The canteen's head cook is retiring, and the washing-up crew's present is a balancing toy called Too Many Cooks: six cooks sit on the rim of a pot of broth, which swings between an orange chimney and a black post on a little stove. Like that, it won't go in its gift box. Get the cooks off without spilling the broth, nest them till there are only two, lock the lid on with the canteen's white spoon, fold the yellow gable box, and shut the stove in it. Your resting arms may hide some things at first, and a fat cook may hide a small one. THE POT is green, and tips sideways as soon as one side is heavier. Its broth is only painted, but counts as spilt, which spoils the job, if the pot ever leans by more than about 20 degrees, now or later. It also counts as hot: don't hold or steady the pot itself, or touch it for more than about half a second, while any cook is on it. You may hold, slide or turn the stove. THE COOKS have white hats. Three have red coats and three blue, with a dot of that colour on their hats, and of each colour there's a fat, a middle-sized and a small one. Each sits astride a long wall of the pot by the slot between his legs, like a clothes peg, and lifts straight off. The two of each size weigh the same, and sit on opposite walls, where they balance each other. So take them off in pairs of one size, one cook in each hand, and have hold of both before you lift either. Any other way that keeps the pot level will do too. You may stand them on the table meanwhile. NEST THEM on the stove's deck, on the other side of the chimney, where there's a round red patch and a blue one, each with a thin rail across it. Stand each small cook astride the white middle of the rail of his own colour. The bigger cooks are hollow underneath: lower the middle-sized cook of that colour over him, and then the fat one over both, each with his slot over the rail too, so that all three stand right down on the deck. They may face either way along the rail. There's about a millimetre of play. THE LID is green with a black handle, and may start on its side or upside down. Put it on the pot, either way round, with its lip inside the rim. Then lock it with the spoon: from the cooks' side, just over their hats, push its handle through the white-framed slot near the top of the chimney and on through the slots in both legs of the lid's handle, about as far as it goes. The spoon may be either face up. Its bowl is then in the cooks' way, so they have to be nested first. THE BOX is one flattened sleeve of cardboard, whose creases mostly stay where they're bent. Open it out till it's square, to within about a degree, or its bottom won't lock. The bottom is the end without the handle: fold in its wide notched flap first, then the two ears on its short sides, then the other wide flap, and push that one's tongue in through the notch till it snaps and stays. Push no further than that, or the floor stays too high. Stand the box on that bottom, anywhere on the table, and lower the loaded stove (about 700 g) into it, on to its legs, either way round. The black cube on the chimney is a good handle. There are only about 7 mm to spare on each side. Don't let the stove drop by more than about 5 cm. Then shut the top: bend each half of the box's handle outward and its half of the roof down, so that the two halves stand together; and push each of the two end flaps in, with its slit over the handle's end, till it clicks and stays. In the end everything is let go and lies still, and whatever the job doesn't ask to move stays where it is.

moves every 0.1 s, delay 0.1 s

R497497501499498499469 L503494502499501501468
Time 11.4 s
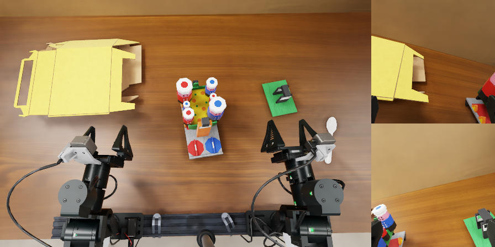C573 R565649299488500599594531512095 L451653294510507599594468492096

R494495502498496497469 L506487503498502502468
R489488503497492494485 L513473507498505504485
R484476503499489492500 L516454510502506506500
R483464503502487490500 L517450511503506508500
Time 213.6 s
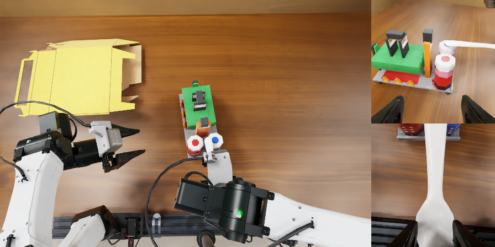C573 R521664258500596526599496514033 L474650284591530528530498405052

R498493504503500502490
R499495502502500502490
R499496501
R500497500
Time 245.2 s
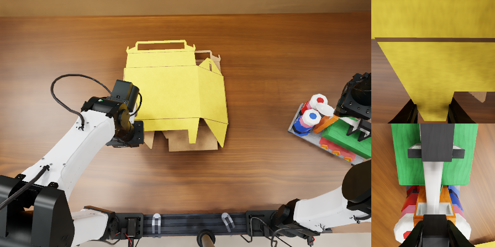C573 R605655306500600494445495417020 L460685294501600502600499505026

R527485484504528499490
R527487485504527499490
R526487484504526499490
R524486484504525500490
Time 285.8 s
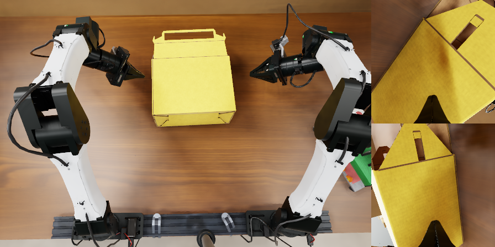C573 R551676347417555508554583484000 L467676345573568506549442565000

R477504499488503510500 L498508496
R478504499488503510500 L498508496
R478505499489502510500 L497506496
R479506497489502509500 L498504498
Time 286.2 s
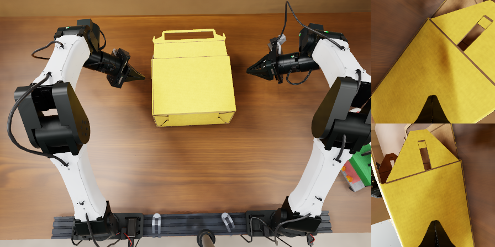C573 R549675350415552510549584478000 L467678344573569505549443566000

R481506495490501508500 L498502499
R483505493491500507500
R484506491492499507500
R484506491493498506500
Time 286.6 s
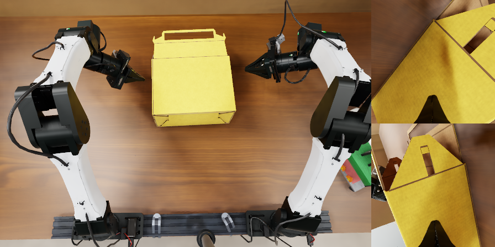C573 R548675351414551510547585475000 L466679344572570504550444566000

R484507491493498506500
R485507491493498506500 L500498500
R487506492493498505500 L500498500
R492504493495499504500 L500498500
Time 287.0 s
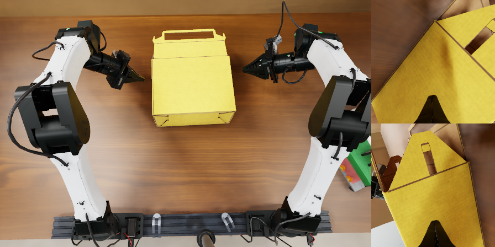C573 R545676350413548507545585473000 L466679344571570504550445567000

R497502496498500502500 L500498500
R499501498 L500497501
R500501497 L500497501
R500502497 L500497501
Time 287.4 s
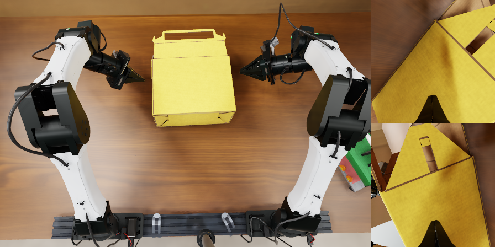C573 R544676349412546507543586472000 L466679344571570504550445567000

R500502497 L500497501
L500497501
L500497501
R501498501 L500498501
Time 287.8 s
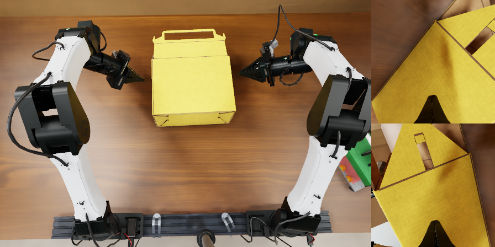C573 R544677348411546506543585470000 L466679344571570504550445567000

R501498501 L500498501
R501498501 L500498501
R501498501 L500498501
R500498501 L500498501
R500498501 L500498501
R500498501 L500498501
R501498501 L500498501
R501498501 L500498501
R500498501 L500498501
R495503497499500500500 L510501500500501500500
R490507493498500500500 L519504500500503500500
R485509491496500500500 L521507501
R483506492497500500500 L523510500
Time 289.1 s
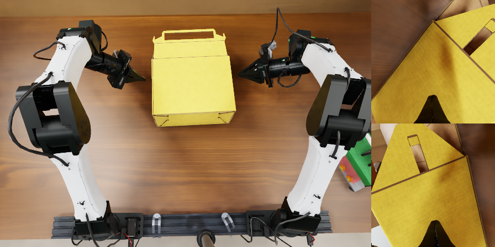C573 R542681347411546505543585469000 L469679345571570504551444565000

R485498496 L519510498
R487494496 L515509496497499499500
R486490494498500501500 L517507492496500497500
R484488491497498503500 L521502490496502495500
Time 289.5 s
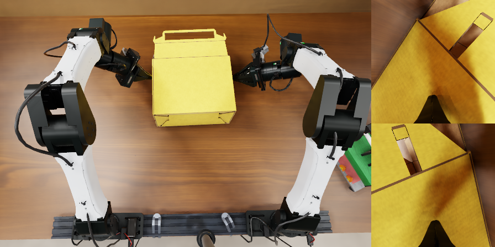C573 R538682346412546505543585469000 L473680346571570505551443564000

R483488491497497504500 L525497489497504493500
R478486490498496506500 L531494488498505491500
R479476494504494506500 L531486487502507490500
R479466498511492506500 L530477486507509490500
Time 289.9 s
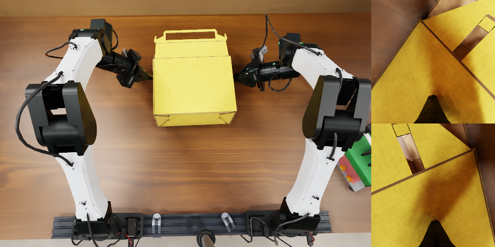C573 R538682346412547504543584467000 L473680346571570505551443565000

R480463497514490505500 L530475485509511490500
R481461498517489505500 L530475485509511491500
R482462497517489505500 L530479483508512491500
R482465496517489504500 L529484482507512491500
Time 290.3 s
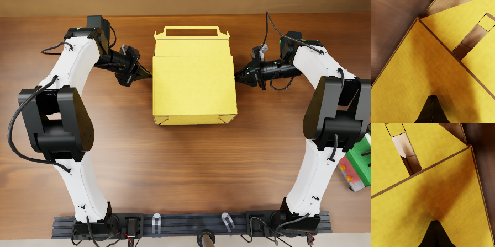C573 R538679345412547502545585473000 L474674345571570509554438557000

R483464494518488504500 L529483480509512491500
R484461493520487504500 L529481479510513491500
R484458492523485504500 L528477477512514491500
R485456491525484505500 L528475476514516492500
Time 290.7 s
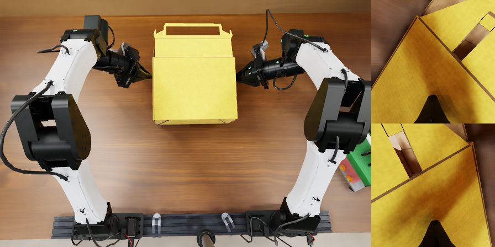C573 R538675342413549499548586485000 L474670342571569512557433548000

R486456490526484506500 L527476474516516492500
R488457490527484506500 L527478474516517492500
R490458490527484507500 L527479472516517493500
R491459490528485507500 L526481472515517493500
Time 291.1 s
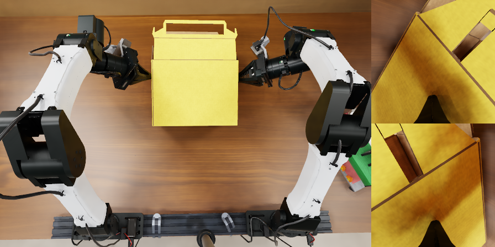C573 R538668337413549494549587507000 L475662337571568517563427528000

R491461489528485508500 L526482471515517493500
R491462487527485508500 L526483472516517494500
R487465486525485509500 L525485471516518494500
R482468488525485511500 L525487470516518494500
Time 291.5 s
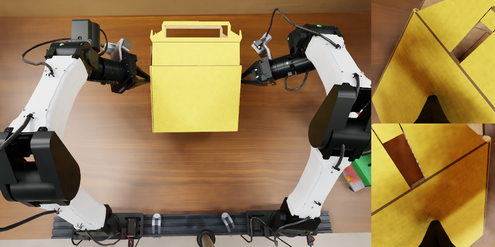C573 R539663333413549491545585527000 L475657332571567522566426512000

R484470486525485511500 L525489470516518494500
R486470484525486511500 L526491470515518494500
R488470480525487511500 L527492470515520494500
R491472476524488511500 L529492470515521495500
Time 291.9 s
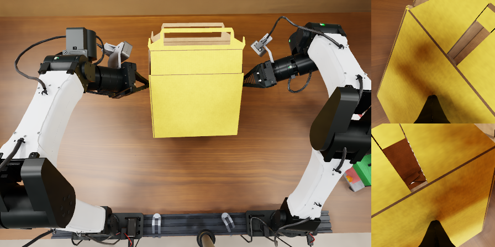C573 R539659328413548488537579548000 L476654326571566526569428492000

R493476473523490511500 L530493470515523495500
R495479473522492511500 L531493470516524494500
R496480471522493510500 L531495470516525494500
R497481472523494510500 L532496470515526493500
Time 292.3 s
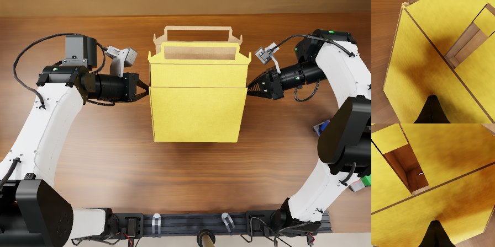C573 R541656320413547488529570565000 L477652321571565526570435472000

R498482471523495510500 L533496469515527492500
R499484471523497510500 L533496468515528492500
R501487468522499510500 L532496468515529491500
R502489464521500511500 L532496469515529491500
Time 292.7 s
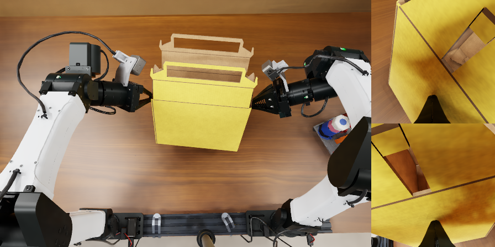C573 R544655307412547494524555580000 L481652315573564523565445447000

R499489476516500510500 L528497473510524490500
R497490480517501509500 L526498473510524490500
R496491479519501509500 L525500473510525490500
R496490472520502509500 L526503471511527490500
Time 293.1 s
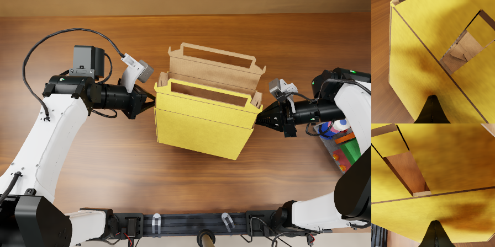C573 R545655298411545499522545586000 L483651312576562519555453431000

R496490472522503508500 L526506472512528490500
R495492473523503508500 L525507473513529490500
R494493474522503507500 L524508473513529489500
R493495476522503507500 L523509476513529489500
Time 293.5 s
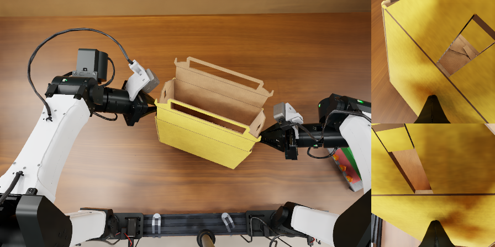C573 R545656285411544508522527594000 L486652308579560511537468413000

R492496477523503507500 L523508478513529488500
R492495481518506507500 L525504485512527488500
R493493486514508507500 L526497494511525487500
R494490491509511508500 L529493498507522488500
